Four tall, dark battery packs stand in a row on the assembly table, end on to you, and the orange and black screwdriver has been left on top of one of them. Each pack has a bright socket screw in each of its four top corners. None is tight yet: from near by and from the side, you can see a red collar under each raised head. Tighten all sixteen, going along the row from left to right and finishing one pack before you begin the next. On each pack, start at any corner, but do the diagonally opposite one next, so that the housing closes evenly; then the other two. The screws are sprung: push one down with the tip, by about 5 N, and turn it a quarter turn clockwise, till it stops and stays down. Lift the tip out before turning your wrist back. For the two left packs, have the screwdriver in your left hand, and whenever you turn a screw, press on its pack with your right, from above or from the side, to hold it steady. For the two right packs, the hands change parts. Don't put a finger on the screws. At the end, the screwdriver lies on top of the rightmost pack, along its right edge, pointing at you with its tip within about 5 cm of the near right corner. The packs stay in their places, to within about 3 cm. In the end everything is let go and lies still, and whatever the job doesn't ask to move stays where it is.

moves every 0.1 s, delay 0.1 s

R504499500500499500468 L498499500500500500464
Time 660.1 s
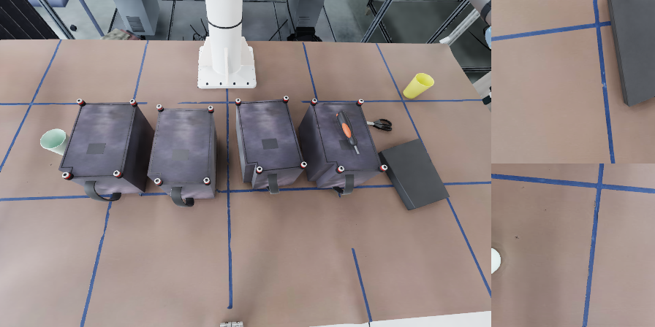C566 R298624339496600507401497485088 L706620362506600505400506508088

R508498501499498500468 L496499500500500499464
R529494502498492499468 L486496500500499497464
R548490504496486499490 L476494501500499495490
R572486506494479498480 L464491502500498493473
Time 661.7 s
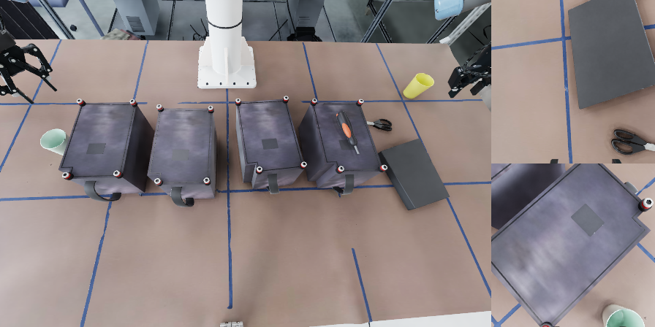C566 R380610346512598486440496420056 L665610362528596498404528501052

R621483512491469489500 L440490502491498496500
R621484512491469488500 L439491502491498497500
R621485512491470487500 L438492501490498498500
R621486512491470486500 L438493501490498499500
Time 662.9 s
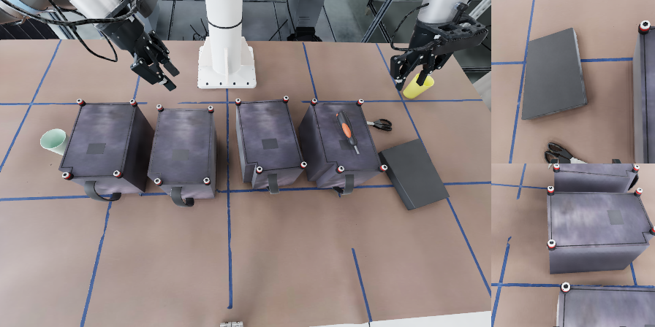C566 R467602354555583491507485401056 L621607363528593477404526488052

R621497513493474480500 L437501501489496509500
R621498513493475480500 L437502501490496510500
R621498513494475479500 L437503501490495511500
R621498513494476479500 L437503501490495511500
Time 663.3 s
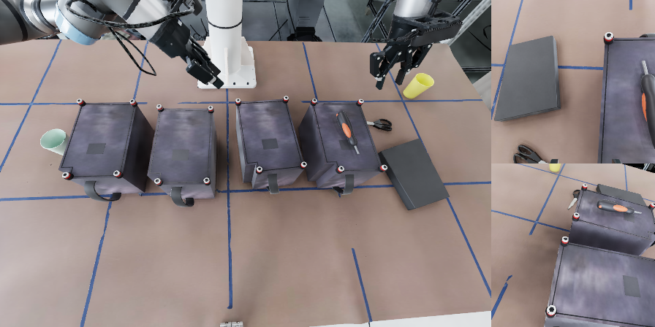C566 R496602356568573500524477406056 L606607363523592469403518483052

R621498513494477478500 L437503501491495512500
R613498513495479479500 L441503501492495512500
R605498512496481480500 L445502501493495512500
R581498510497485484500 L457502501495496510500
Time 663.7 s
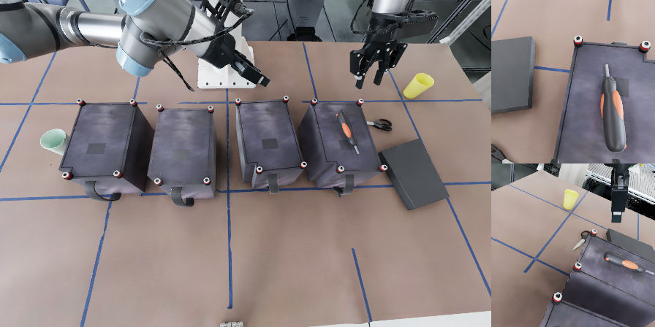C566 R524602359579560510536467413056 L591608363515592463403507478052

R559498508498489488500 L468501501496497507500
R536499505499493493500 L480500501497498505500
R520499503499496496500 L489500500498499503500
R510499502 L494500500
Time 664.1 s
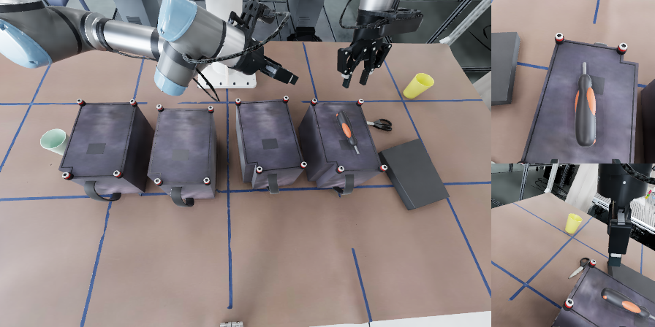C566 R537602361583553517540462417056 L584609363511591461403501475052

R505499501 L497499500
R503499501
R502499501
hold
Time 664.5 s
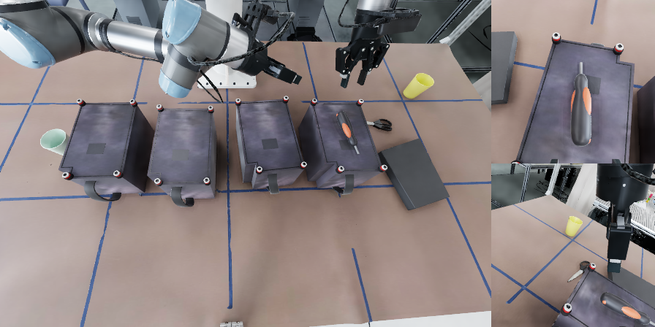C566 R538602361584552517541462417056 L583609363510591460403500475052

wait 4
L500502497
L501504495
L503514484
L505523474
L508535461
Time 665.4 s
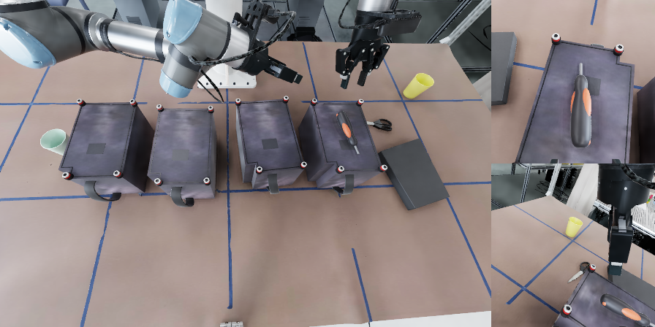C566 R539602361584552517541462417056 L584610361510591460403500475052

L510544452
L511552447
L512558446
L510553456
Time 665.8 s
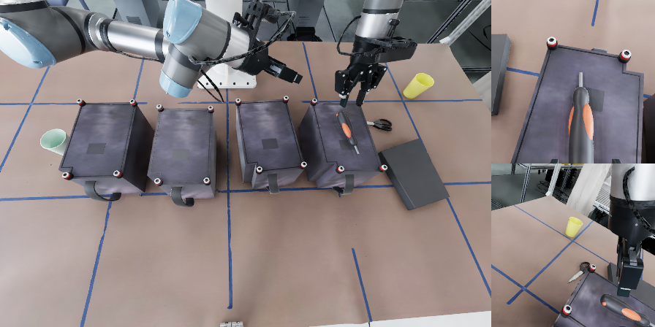C566 R539602361584552517541462417056 L586621350510591460403500475052

L508546466
L506533477
L503521486
L502512492
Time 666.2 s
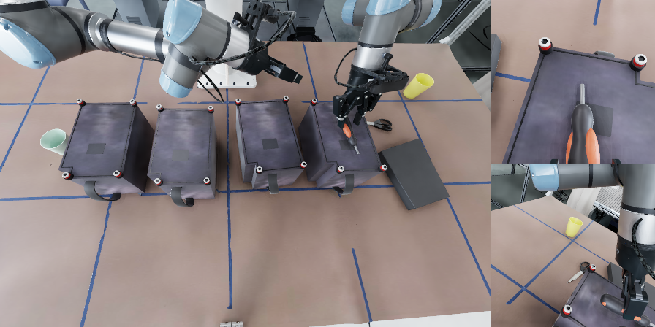C566 R539602361584552517541462417056 L588631343510591460403500475052

L501506496
L501503498
L501502498
hold
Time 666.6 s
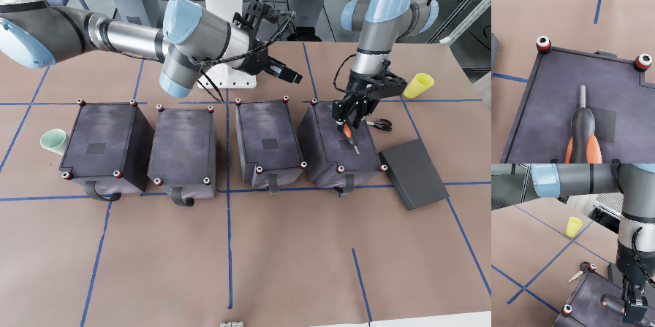C566 R539602361584552517541462417056 L588633342510591460403500475052

hold
hold
hold
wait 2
L499500501500500500460
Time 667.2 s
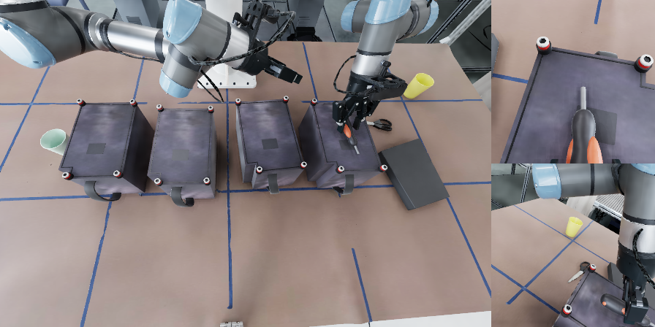C566 R539602361584552517541462417056 L588633341510591460403500475052

L499500501500500500460
L499500501500500500460
hold
L499500500500500500467
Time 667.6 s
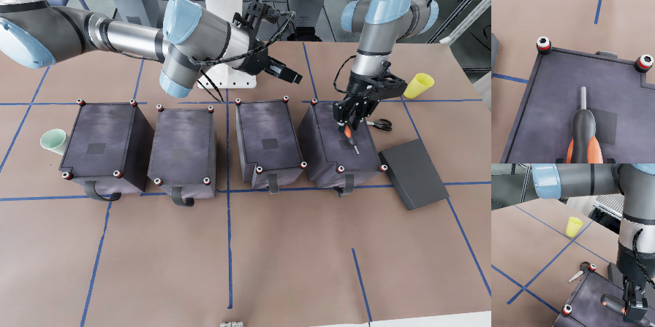C566 R539602361584552517541462417056 L588633341510591460403500475031

L500500500500500500478
L500500500500500500479
L500500500500500500479
R501501500 L500499500
R503501501 L500498500
R509503503500500499500 L500485501501501499490
R515505505 L499472501
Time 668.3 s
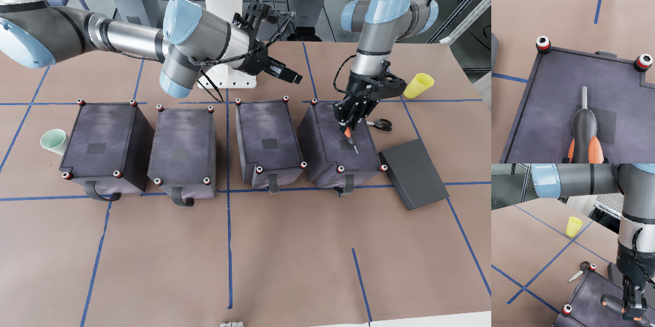C566 R539602361584552517541462417056 L588633342510591460403500475031

R524507507500499498500 L493459514515504497490
R530510506500498498500 L486450526527506495490
R533513506500498498500 L476451542543508497490
R535515506 L467453555555509500490
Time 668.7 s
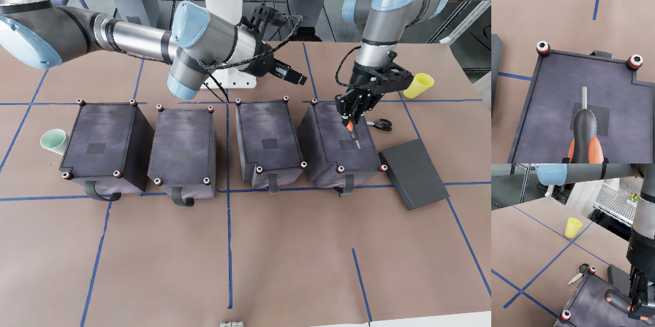C566 R544604362584551518541461417056 L586623345512596473402507479031

R536517507 L454453563563507511490
R536518507 L443451568567503522490
R536518508 L437452563561497532490
R536519508 L433452556553490539490
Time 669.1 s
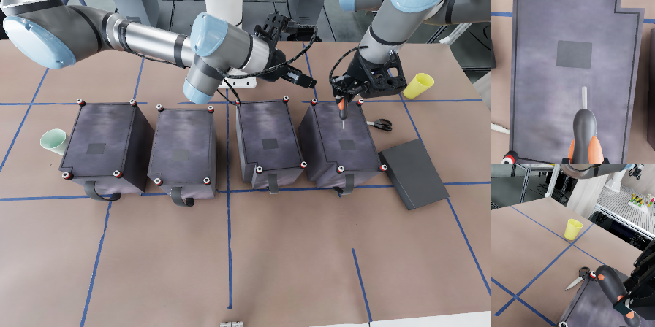C566 R553608364584550518541461418056 L576614361504597526401507489031

R532517508 L444461539537488534490
R528515507 L457471524524489527490
R522511506 L472481512513492517490
R517508504 L484490505507495510490
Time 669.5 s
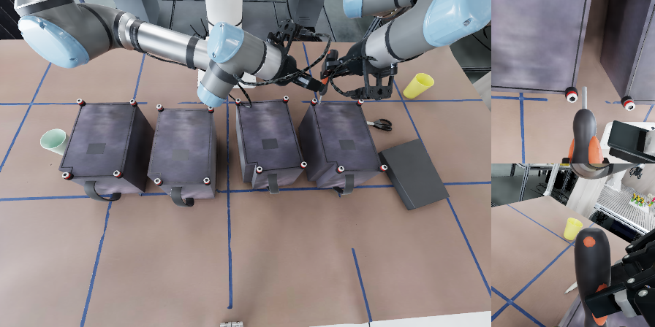C566 R560613365584550518541461418056 L563605371476582553403485479031

R511505503 L492495502504497505490
R508503503 L497498500502498503490
R505501502
R503500502
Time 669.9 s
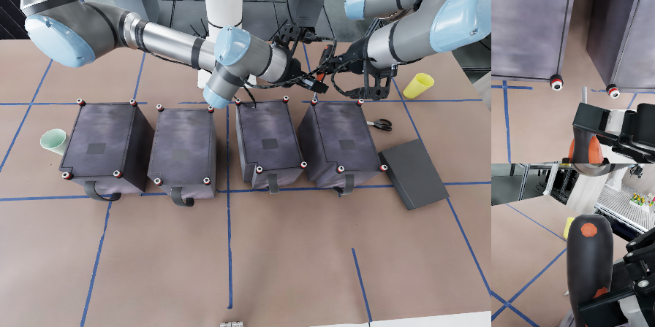C566 R562614366584550518541461418056 L561604372472579554404482477031

R502499502
R501499501
hold
hold
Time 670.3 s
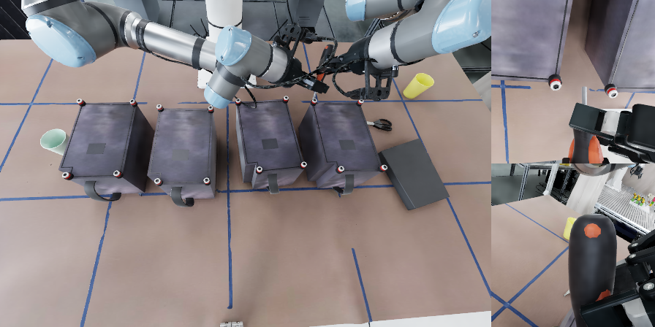C566 R563614366585550519541461418056 L561604372471579554405481476031

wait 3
R501501501500500500460
R501503502501500500460
R501503502501500500460
R501502502
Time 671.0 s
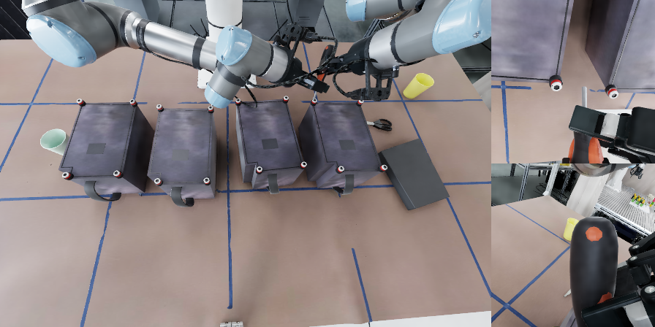C566 R563614366585550519541461418044 L562604371471579554405481476031

R501501501501500500466
R501501501500500500481
R500500501500500500485
R500500501500500500485
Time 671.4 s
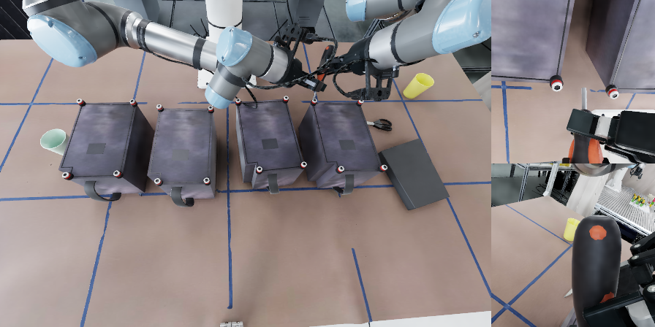C566 R563614366585550519541461418025 L562604371471579554405482476031

R500500501500500500485
hold
L499499500500500500525
L499499500500500500525
L500496498500500500525
L500494497500501500525
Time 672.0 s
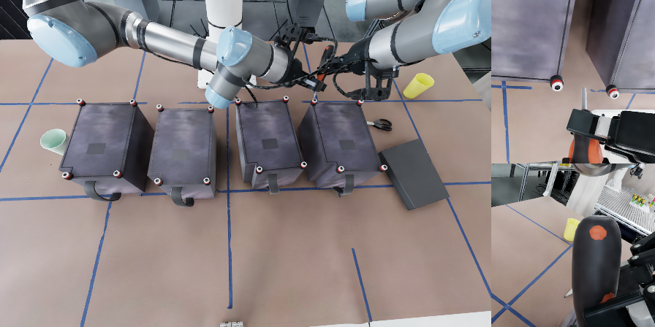C566 R563614366585550519541461418025 L562604372471579554405482476033

R501500501502501501490 L506479486500501500522
R502500501505503502490 L512466476500500500508
R506501506516510505490 L524453469499496499500
R511501510526517508490 L535444465498493497500
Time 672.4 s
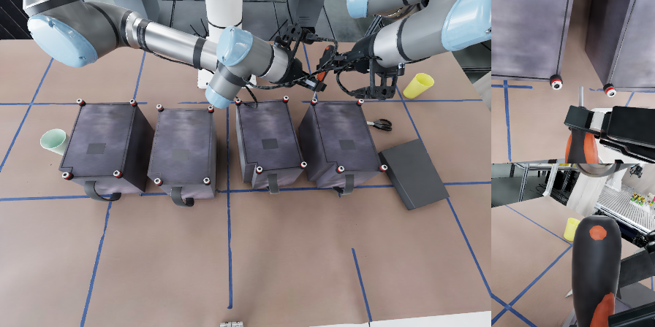C566 R563615367584550519540464416025 L563598368471579555405482476056

R517501516539526512490 L550447472496484494500
R521502520549532515490 L563452480494476492500
R523502521552534515490 L549480496495478493500
R522502521551535515490 L531507509496482494500
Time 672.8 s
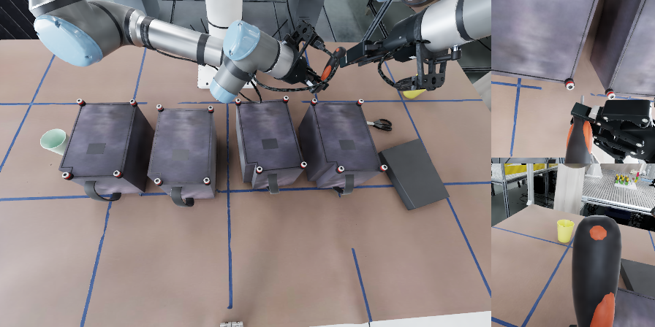C566 R567615371583553518522498403025 L575586362469582548408485464056

R518501517540528512490 L510530519497488496500
R513501512530521509490 L494544524498493498500
R509500508519513506490 L488544524499496499500
R505499504510507503490 L486539522
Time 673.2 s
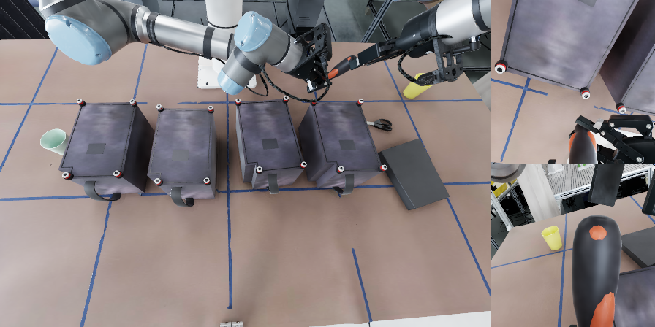C566 R571616375581556517499531405025 L577594366467584542411488456056

R503499502505504501490 L489528517
L492518512
L496511507
L498506504
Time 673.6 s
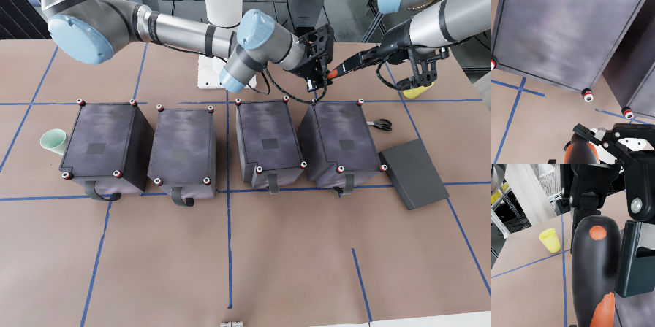C566 R572616375581556517495535407025 L575600369466584542412487455056

L499503502
hold
hold
hold
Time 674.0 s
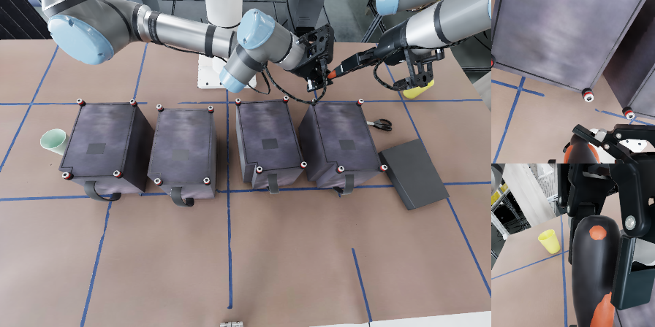C566 R572616375581556517495535407025 L574601370466584542412487455056

hold
hold
L500501500500501499460
L500502501500502498460
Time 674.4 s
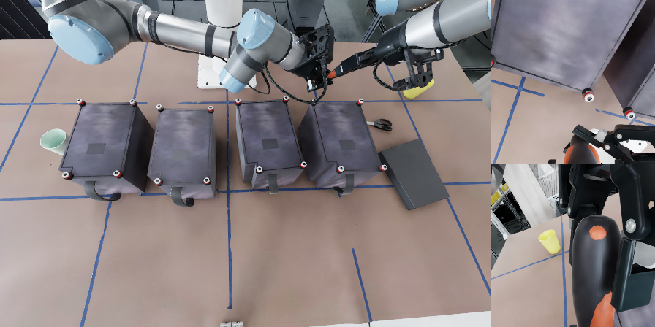C566 R572616375581555517495535406025 L575601370467584542412487455056

L500502501500502498460
hold
L499500500500501499463
L499500500500500500477
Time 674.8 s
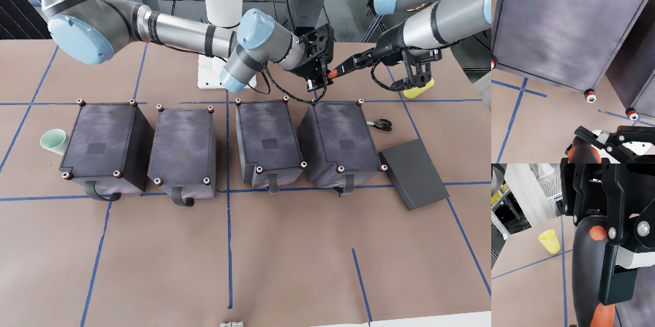C566 R572616375581555517495535406025 L575601370469585542411489456033

L500500500500500500477
L500500500500500500477
hold
R500500500500500500531
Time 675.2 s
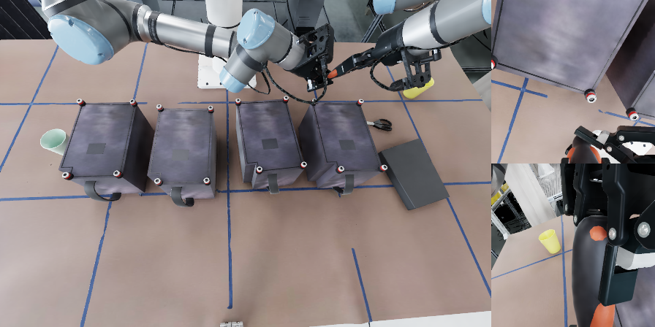C566 R572616376581556517495535406025 L575601370469585543411489456033

R499500499500500500531
R495497499500500500531
R492495498500500500531
R471482493501500501524 L503498500499498499490
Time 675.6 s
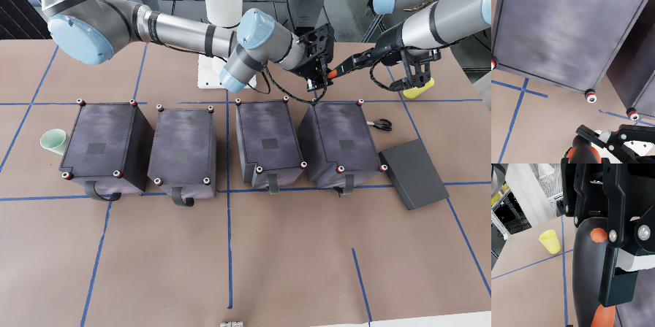C566 R572615375582555517496535406047 L575602370469585543411489456033

R451470487501501501508 L507497500499497497490
R465478465510514504500 L524492501495489489490
R485491444519528507500 L541487501491482482490
R512510429527539509500 L562481501485471474490
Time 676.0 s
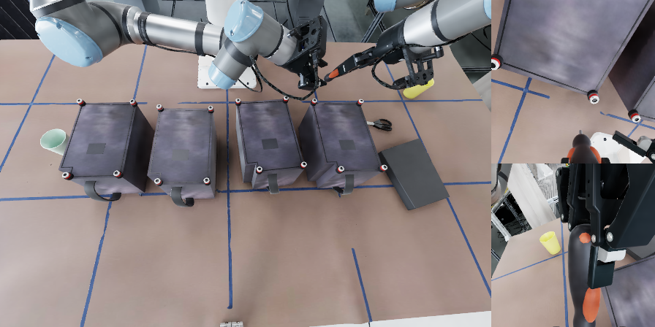C566 R564609371581556515490539408056 L578601371472587539412493452033

R532524420531546509500 L577477502480462469490
R541541422530546507500 L581487501477458470490
R543553427528544505500 L581499501474457473490
R532555447520532503500 L560513500479467481490
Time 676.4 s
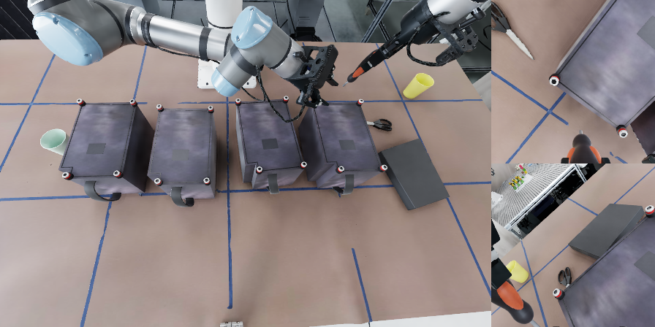C566 R571616352580560499456557431056 L596597371487597518430504429033

R521552465513521501500 L540524500485477488490
R512539481507512501500 L521522500491487494490
R506527492504506500500 L510518500496493498490
R503516497502503500500 L505511500498497499490
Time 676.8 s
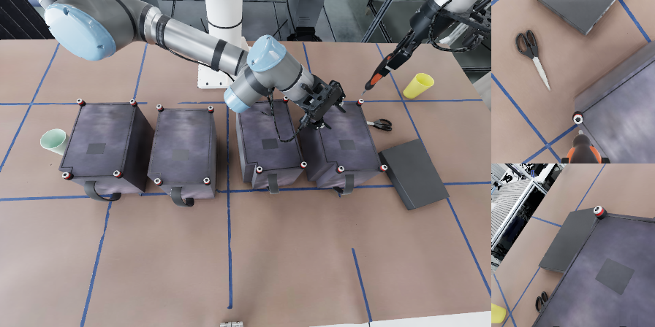C566 R576627344578562492444563446056 L605602371495600504444501417033

R502509500 L503507500
R501505501 L502504500
R501503501 L501502500
R501502501
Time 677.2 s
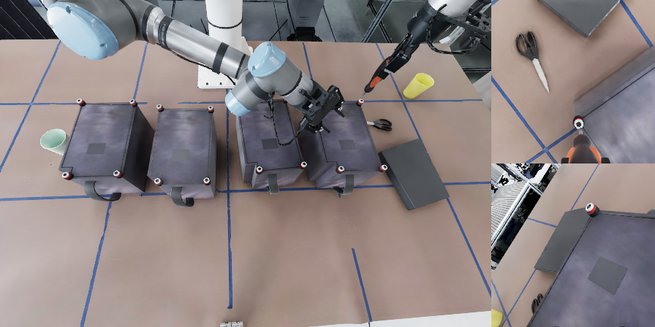C566 R577629343578562491444564448056 L605603371495600504445500416033

hold
hold
hold
hold
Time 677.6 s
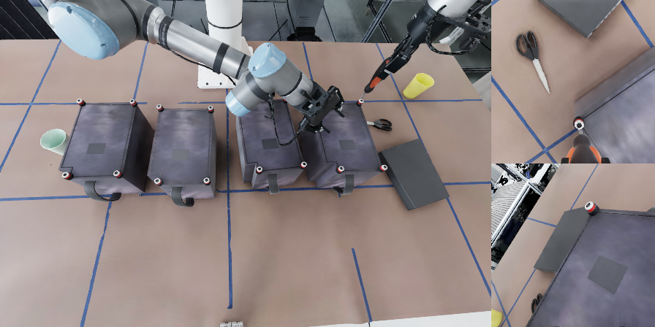C566 R577630344578562491444564448056 L606604371495600504446500416033

R500500500 L500501500
R500502500 L501501500
R500503500 L502504499499500498490
R500504500 L503506499498500497490
R500504500 L503507499498500496490
R500503500 L502506500498500496490
L501504500
hold
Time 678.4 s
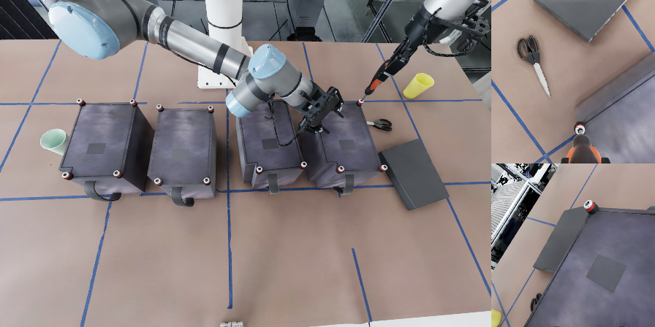C566 R577631344578562491444564448056 L606606371498600502446501416033

hold
hold
hold
hold
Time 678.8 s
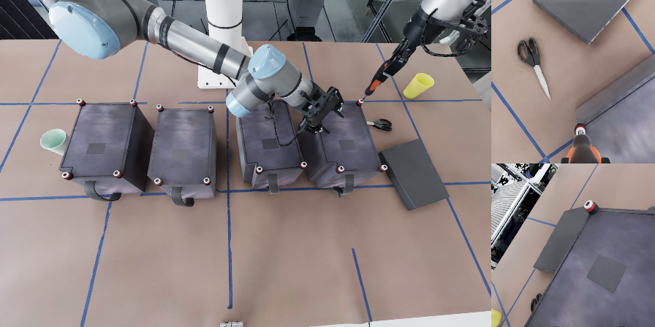C566 R577631344578562491444564448056 L606606371499600502446501416033

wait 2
L499501500
R499502500 L498502501
R499503500 L498504501
R499503500 L498505501
R499503500 L499506501
R499503500 L500507500
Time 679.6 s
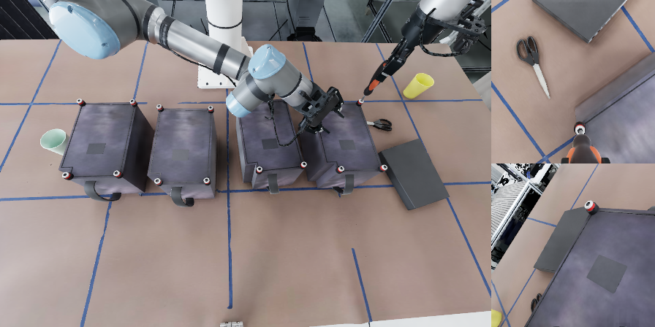C566 R577630344578562491444564448056 L606606372499600502445501416033

R499503500 L501506500
R499503500 L501504500
R499503500 L501503500
R498503500 L501502500
